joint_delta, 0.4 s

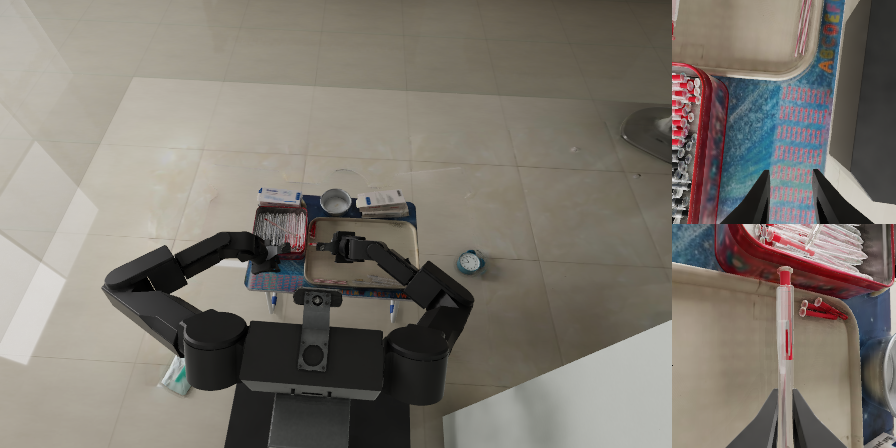R joints -42 24 60 -91 -12 34 44, 459 -5 65, 45 48 -75, 85 1 52, 8. L joints 49 -54 -69 105 59 -32 -55, 352 168 98, 7 -44 -89, -99 -15 0, 26. Camera -180 -43 1248, 52 2 -85, 7 -100 1

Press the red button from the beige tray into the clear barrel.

R472389467562388451647495 L484429504517494467527501
